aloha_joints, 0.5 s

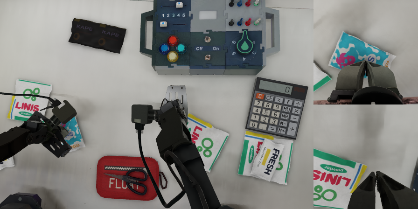R joints 24 19 30 -11 34 -56, 350 -150 82, 15 -2 -99, 99 0 15, 0. L joints -15 16 47 -4 24 32, 276 212 36, 3 -4 -100, -70 -72 1, 0. Camera 297 -187 860, 9 13 -99, 4 -99 -13
[-0.257, 0.280, 0.817, -0.069, 0.422, 0.556, 0.00, 0.423, 0.330, 0.520, -0.193, 0.600, -0.979, 0.00]

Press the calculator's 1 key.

[-0.267, 0.316, 0.817, -0.069, 0.389, 0.560, 0.00, 0.213, 0.273, 0.574, -0.187, 0.526, -1.126, 0.00]
